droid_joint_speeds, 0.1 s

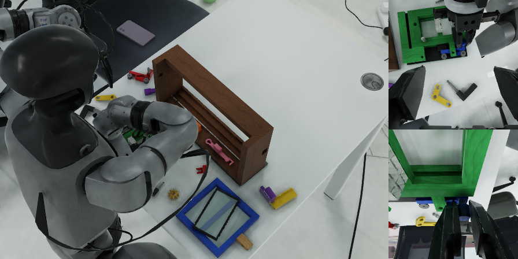R joints -86 -2 92 0 -74 -42 38, 138 125 35, 8 40 -92, -98 18 -1, 13. L joints -44 104 -50 -13 -38 -16 -73, 175 183 148, -18 -55 -82, -95 33 -1, 79. Camera -168 -475 1054, 40 38 -84, 69 -72 0

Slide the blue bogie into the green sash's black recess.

[0.02, 0.03, -0.02, 0.02, 0.00, -0.07, 0.02, 0.67, 0.00, 0.00, 0.00, 0.00, 0.00, 0.00, 0.00, 0.01]
